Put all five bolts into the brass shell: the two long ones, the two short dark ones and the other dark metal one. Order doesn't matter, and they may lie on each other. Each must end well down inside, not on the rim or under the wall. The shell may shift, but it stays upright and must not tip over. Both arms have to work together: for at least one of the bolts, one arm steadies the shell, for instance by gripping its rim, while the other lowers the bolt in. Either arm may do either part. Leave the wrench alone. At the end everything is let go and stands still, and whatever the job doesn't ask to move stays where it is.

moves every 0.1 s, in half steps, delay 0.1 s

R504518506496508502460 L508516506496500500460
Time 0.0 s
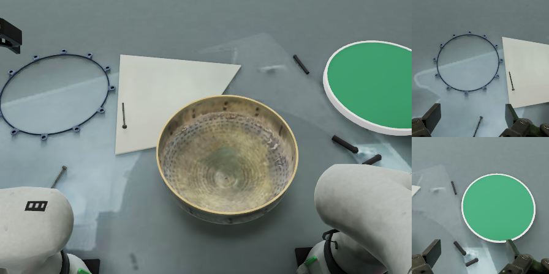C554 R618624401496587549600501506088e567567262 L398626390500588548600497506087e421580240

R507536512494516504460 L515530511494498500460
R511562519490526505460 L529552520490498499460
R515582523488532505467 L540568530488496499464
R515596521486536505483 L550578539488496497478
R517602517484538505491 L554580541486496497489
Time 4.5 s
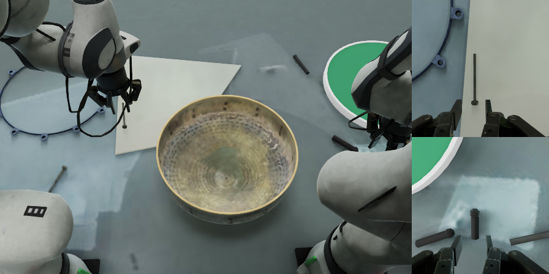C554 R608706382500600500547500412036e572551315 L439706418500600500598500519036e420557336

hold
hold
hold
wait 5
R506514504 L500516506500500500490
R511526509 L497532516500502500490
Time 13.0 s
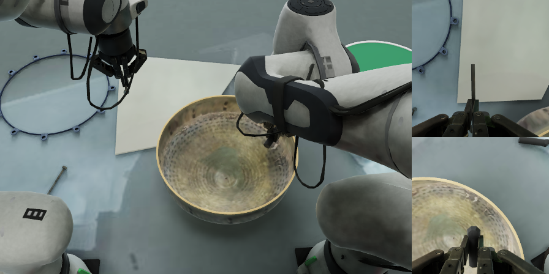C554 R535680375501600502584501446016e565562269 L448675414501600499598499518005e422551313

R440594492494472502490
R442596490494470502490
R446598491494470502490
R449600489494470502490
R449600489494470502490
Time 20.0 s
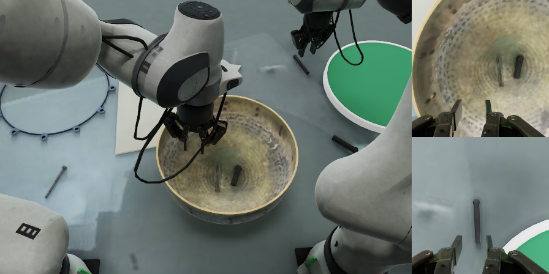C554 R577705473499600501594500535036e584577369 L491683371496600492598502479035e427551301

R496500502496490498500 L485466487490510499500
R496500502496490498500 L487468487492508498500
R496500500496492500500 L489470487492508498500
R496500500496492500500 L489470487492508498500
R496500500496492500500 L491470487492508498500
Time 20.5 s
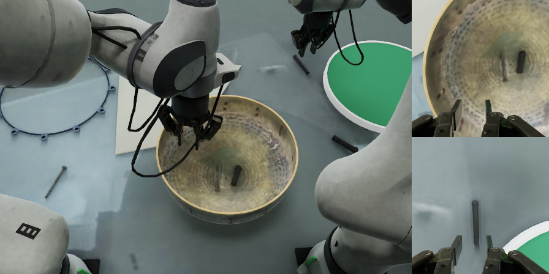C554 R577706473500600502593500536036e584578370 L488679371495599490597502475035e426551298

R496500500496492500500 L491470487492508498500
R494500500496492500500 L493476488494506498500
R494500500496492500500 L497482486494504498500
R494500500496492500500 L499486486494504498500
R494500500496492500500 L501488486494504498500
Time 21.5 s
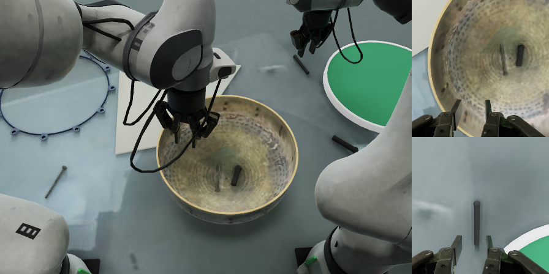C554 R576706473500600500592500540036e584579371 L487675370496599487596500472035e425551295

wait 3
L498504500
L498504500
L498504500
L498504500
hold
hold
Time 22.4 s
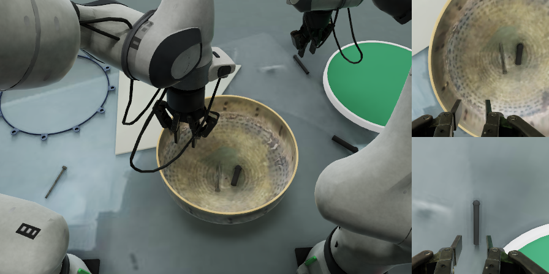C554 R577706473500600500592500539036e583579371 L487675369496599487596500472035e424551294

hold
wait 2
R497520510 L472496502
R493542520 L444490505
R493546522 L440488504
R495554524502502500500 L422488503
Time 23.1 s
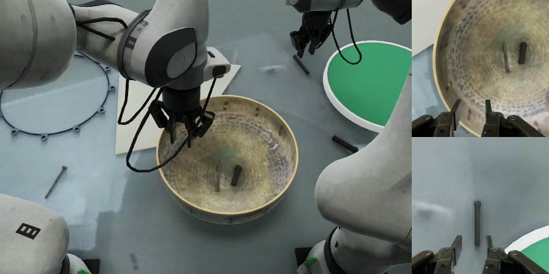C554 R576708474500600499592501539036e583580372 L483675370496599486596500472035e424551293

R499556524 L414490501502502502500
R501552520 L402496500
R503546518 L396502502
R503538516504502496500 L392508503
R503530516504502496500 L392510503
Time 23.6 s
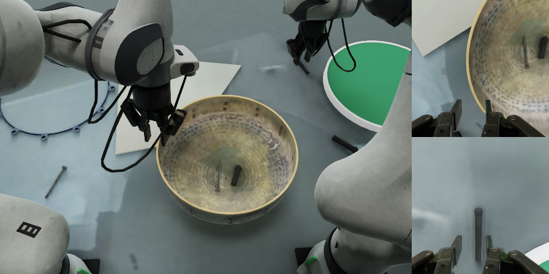C554 R575717475498600498592503539036e584585376 L467676371497599485596498471035e420552287

R505522516504502496500 L391514505502502504500
R505516516504502496500 L389516509504504506500
R505512514506502496500 L389520511504504506500
R505510514506502494500 L389522513506504506500
R505510512504502494500 L391524513506504506500
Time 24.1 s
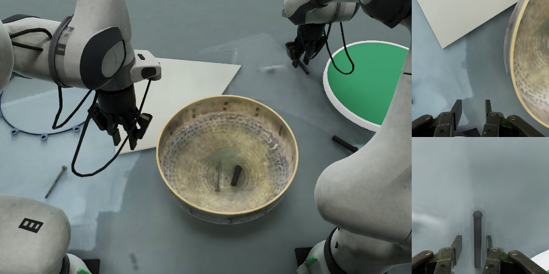C554 R575719475498600498592503539036e584587377 L449680371498598482596496471035e419553283

R503510510504502494500 L391526513506504506500
R503510510504502496494 L393528514506504506500
R505508510504502496494 L393530514506504506500
R506506506502502496465 L393532514506504508500
R506504504502502496470 L395536512504504508500
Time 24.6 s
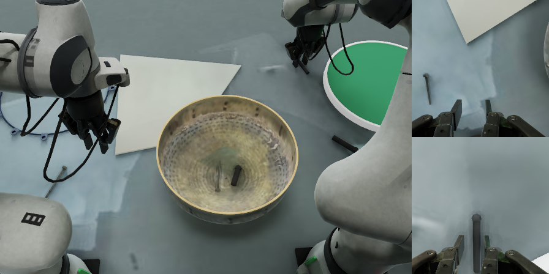C554 R575720476499600500592501539028e584587378 L432685372498599483595497470035e419553284

R502494502500500498473 L397540512504504506500
R500486500500500500489 L399544512502504506500
R498458498500500500490 L405550510500504506500
R498432492500500500490 L409554511498504506500
R493406482 L425550509498506506500
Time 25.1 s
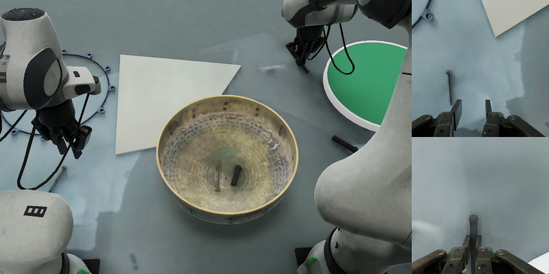C554 R576719478500600501592499538011e583586377 L415692372497599485595498469035e419552287

R486388467 L439544510498506506500
R481380453 L451538509498504506500
R476382438494500502490 L459534510498504506500
R470390426494500504490 L461530508498504506500
R469394418494502506490 L463528508498506506500
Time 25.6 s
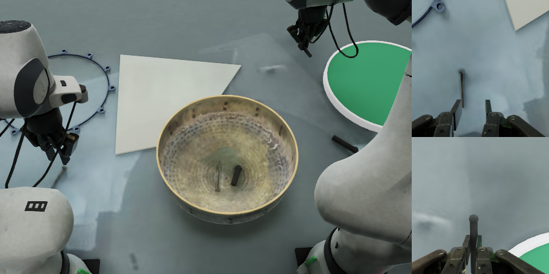C554 R574703479503600503592496539011e582579372 L408698372497599484595498469035e418551295

R474422426494502508490 L469522508498506506500
R475424422494502508490 L471520510500504504500
R475426422494502508490 L473520510
R473426422494502506490 L473520510500504504500
R474430426494502506490 L475520509500504506500
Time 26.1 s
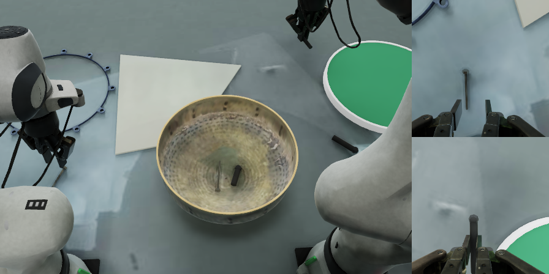C554 R570689472502600503592497539011e579570363 L406701372497599484595498468035e418550299

R476436428494502506490 L478518507500504506500
R478446433494502506490 L480518507500504506500
R482456437494502506490 L482516507
R483464443494502506490 L482514507
R485468447494502508490 L484514507
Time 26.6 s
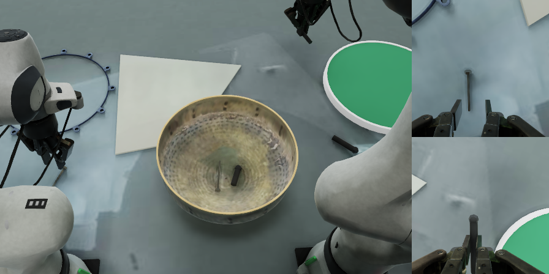C554 R567680467503600503592496539011e577565356 L404703372496599484595498468035e417550302

R487470449494502508490 L484514507
R489472451494502508490 L484512507
R489474453496500506490 L484512507
R491480457496500506490 L482516505
R490484459496500506490 L482520505
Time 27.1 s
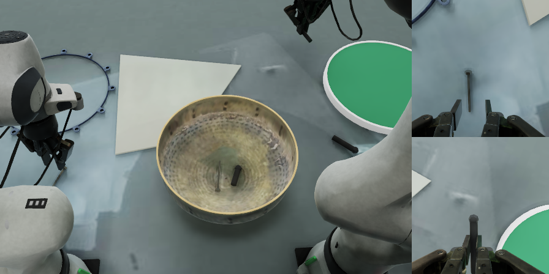C554 R566677465503600502592496538011e576563353 L404703372496599484594499467035e417550303

R492486461494500506490 L486518503
R492488463494500508490 L490514503
R492486463494500508490 L492510504
R494486468496500506490 L492506506
R497488476 L492504506
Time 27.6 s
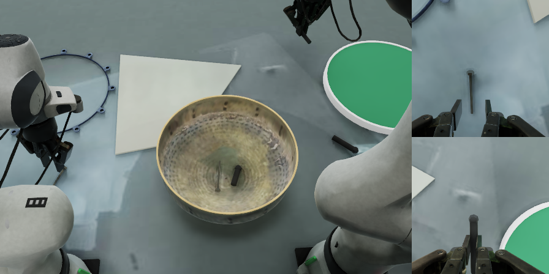C554 R565676462501600500593499537011e576562352 L403705372495599484594499467035e417550305

R499492486 L492502506
R500498494 L494504504
L496502504
R500504506 L500502504
R500504506
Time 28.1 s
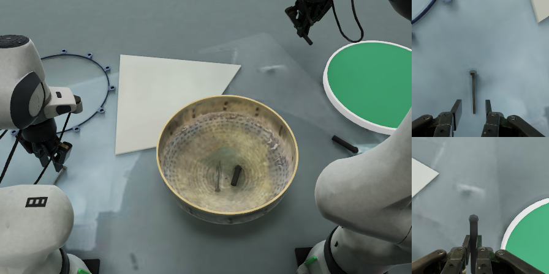C554 R565675459500600500592500538011e576560349 L402706372494599484594500466035e416550306

R500504508
R500504508
R500504508
R500504508
R500504508
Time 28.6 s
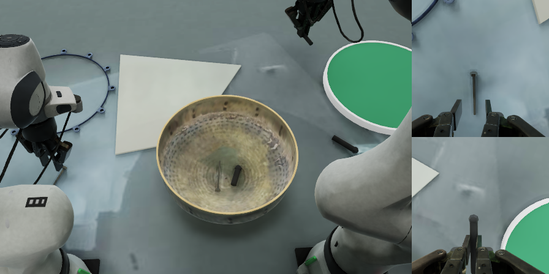C554 R565675459500600500592500538011e576560349 L402706373494599484594500467035e416551308

R500504508
R487494483500498500490 L498526498
R472482458502494500490 L494552498
R473480454 L494554498
R468472430502494498490 L496558492
R467468412502494496490 L499554490
R466464400502494496490 L498548494
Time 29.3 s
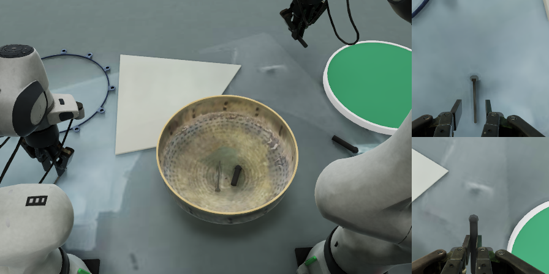C554 R560674455498600499591502541011e574559346 L401713373493598484594501466035e414551315

R466466394502494496490 L496538498
R467468390504494494490 L496530498
R467474390504494494490 L496520500
R465478388504492494490 L496512500
R465482392506492494490 L496508500
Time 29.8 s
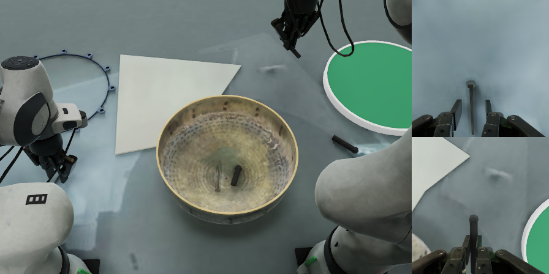C554 R552670439498600498590503544011e569554332 L401719372494598483594500466035e412553324

R466486394506492494490 L496504500
R466488396506494496490 L494502500
R468492398506494496490 L494500500
R468498400508494496490 L494500500500500498489
R468502400508494494490 L494500500500500498489
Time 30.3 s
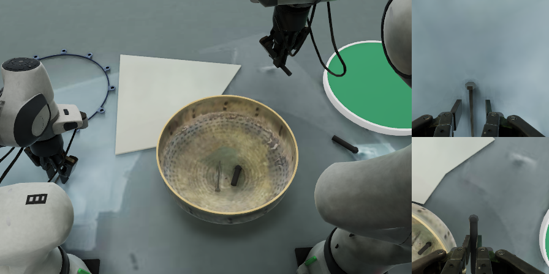C554 R543669422498600496587504549011e563551317 L401720372494598483594500466035e412554326

R470506402508494494490 L496502500500500498489
R470512404508494496490 L496500500500500498474
R472518406510494497490 L498500500500500498475
R473522410510494497490 L498498500500500498475
R477532412510494497490 L502476502500500498490
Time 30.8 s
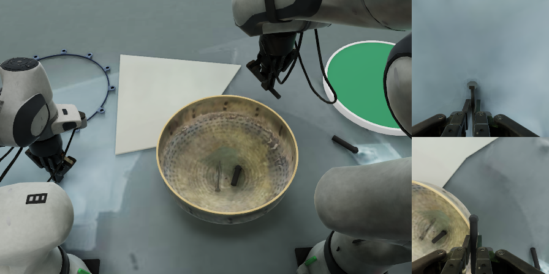C554 R534672404498600496585504553011e560551304 L401720372494598483594500467005e412553325

R477540416510494497490 L508454504500500498495
R481546421510494497490 L510434507500500500495
R486546433510494497490 L520408503502500502495
R491544445510496497490 L530390502
R495542456508498496490 L540380496
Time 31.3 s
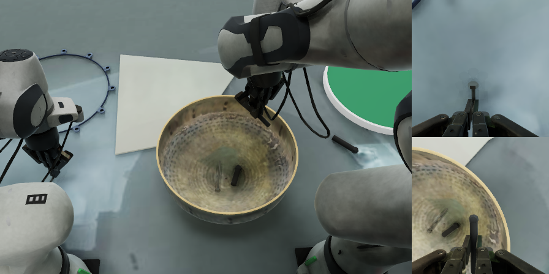C554 R527682391499600496582503558011e559552297 L401713374495598482595499467004e414552317

R496542464508498498490 L547378491
R496546468508500498490 L553382485
R494550470508500498490 L557386483
R495540478506500498490 L547416483
R493546480 L549418483
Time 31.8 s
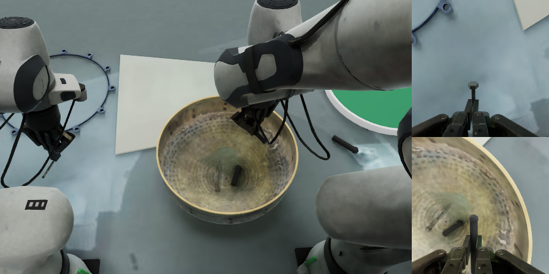C554 R526690385500600499580501560011e559552297 L407694374494598483594500467004e419551295

R491552483504500500490 L553420481
R489560481 L561412482
R491550483 L553428485
R491560483 L555422487
R493570486 L559420488
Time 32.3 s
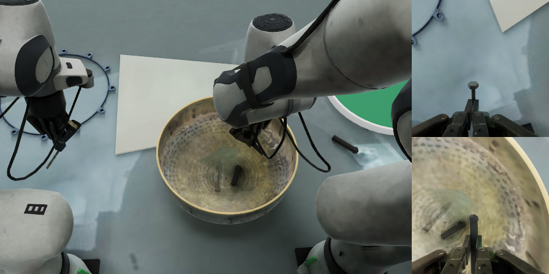C554 R525697383500600499579501562011e558552303 L414684373494598483594500465004e420553283

R497558488 L551434487
R501560490 L539452488
R506558496 L525470487
R508552500 L519482485
R508548498 L517486485
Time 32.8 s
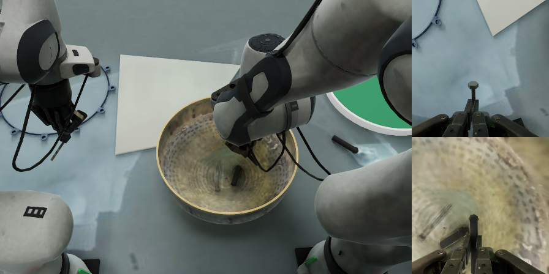C554 R524707382499600499579501561011e558552315 L419677373493598484594501465004e419555276

R506534496 L517486485
R504522496 L515486489
R504512498 L510488493
R504504500 L504492496
R504502502504500496514
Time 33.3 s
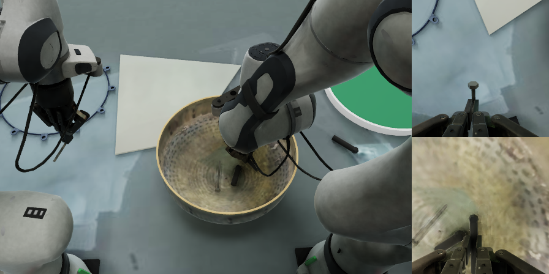C554 R524712381499600498579502561011e559552323 L421674372494598484594500467004e419556274

R504502502504500496513
R506484500504500498513 L498506498
R506466500 L498508498
R510436499 L498506498
R514408499 L498506500
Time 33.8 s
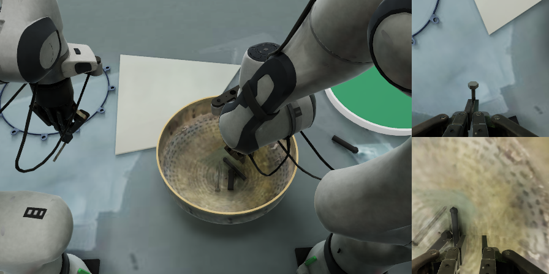C554 R524711382499600499580502559024e559552319 L421674371494598484594500467004e419556273

R516394499504496496500 L500504502
R520384501504494498512 L500502504
R526382498504494500512 L500502504
R530382496504492502511 L500502504
R520406493502494504500 L500502504
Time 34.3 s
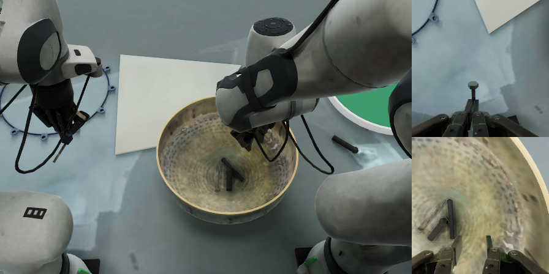C554 R529694384502600500580498560036e559552300 L421675371494598484594500467004e419556273

R525410491502494506500 L500502504
R529414492500492506500
R527426490498492508500
R538426494498490508500
R550428497500490506500
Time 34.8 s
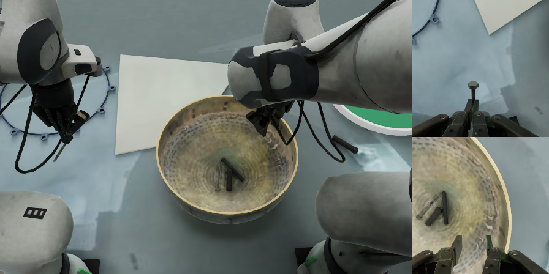C554 R536682385502600500579498561036e560555285 L421675371494599484594500467004e419556273

R568436500500488504500
R582442505500490504500
R588450505500490504500
R592466504498490504500
R594480504498488502500
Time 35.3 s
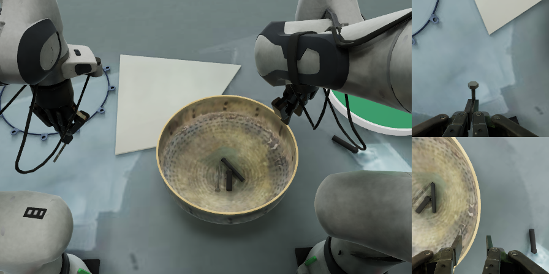C554 R549675387501600501578498563036e561557279 L421675371494599484594500467004e419556273

R592490502498488502500
R588504501498488504500
R586518501498488504500
R584528505498488504500
R580542509500488504500
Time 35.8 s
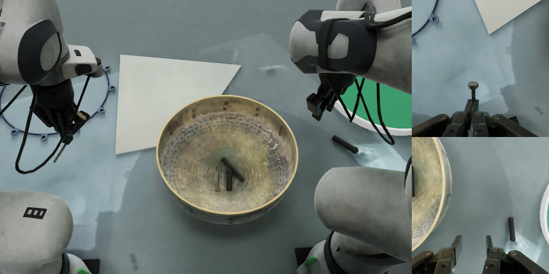C554 R569675389502600501575498566036e561556282 L421675371494598484594500467004e419556273

R575552513498490506500
R573558512498490506500
R569566512498490506500
R567572512498488504500
R561574512496488504500
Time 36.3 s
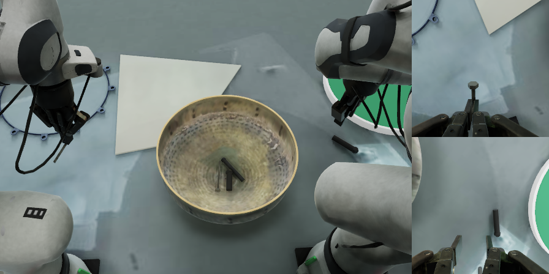C554 R584685392502600502573498568036e563553294 L421675371494598484594500467004e419556273

R556576509496488504500
R548572509496488504500
R541564511498490504500
R533550510498490504500
R527540512498490502500
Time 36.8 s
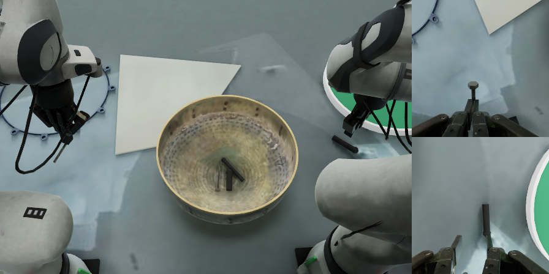C554 R592698392501600501571499571036e568551309 L421675371494599484594500467004e419556273

R523532509498490502500
R519526509500492502500
R518524507500492502500
R518520507500492502500
R518520505498492502500
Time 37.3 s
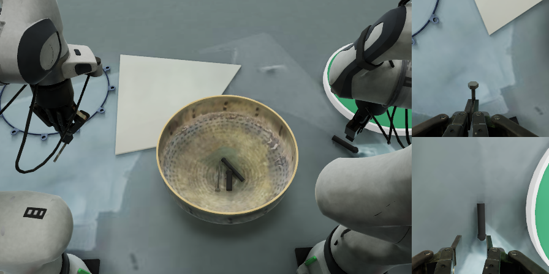C554 R594703393500600501569499572036e572551317 L421675372494599484594500467004e419556273

R518520505498494500500
R518518505
R514514505
R512508503
R510504503
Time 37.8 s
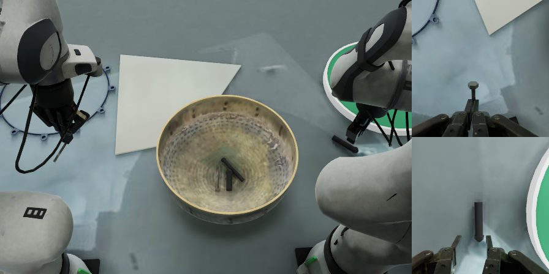C554 R596705394500600500568500573036e573551321 L421675372494599484594500467004e419556273

R508502502
R508502502
R508502502
R508502502
R504502502
hold
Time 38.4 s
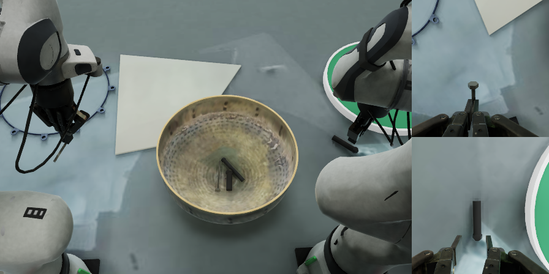C554 R597705394501600500568500573036e574551322 L421675372494599484594500467004e419556273

hold
hold
hold
hold
hold
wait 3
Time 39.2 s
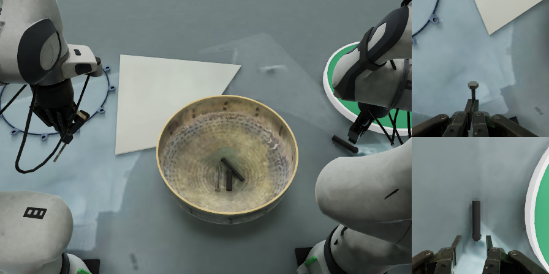C554 R597706394500600500567500574036e574551323 L421675372494599484594500467004e419556273

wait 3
R496514506 L516490503
R489528511 L534482506502502498495
R487548513 L559472512
R487566513 L581468513504502498495
R489570509 L595468514
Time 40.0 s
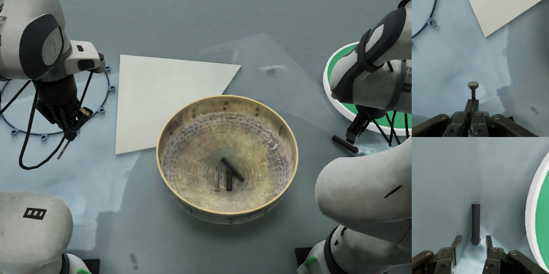C554 R596708395501600501566499575036e575552326 L425673373496599484594499466004e419556273

R491566509 L601470512506498502495
R494554508 L603478512506498502495
R496542508 L603484514506496500495
R500532506 L603490514
R500524506 L603496516504496500495
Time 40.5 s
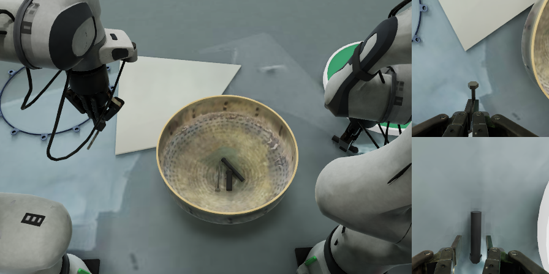C554 R595719396500600500566500575036e580556338 L444667375496599488594499465004e419555275

R500516504 L605504518506496500495
R498510504 L607510521506496500495
R496506504 L607518521506496498495
R496504504 L607522521506496498495
R496504502502504500490 L607528521506496498495
